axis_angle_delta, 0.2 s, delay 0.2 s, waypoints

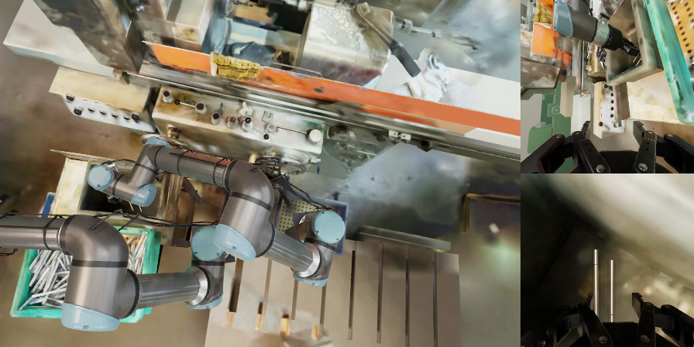R 228 499 38, 0 -1 -100, 31 -95 1, 64. L 192 795 278, 74 -42 -53, -50 19 -85, 70. Camera -51 117 1288, 24 -10 -97, -13 -99 7

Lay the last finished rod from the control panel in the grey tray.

right position: 0.1 0.1 0.6; rotation: 0.40 -0.10 -0.91 0.6; gripper: 8.0
left position: 0.0 0.0 0.0; rotation: 0.18 -0.58 0.79 0.4; gripper: 7.0
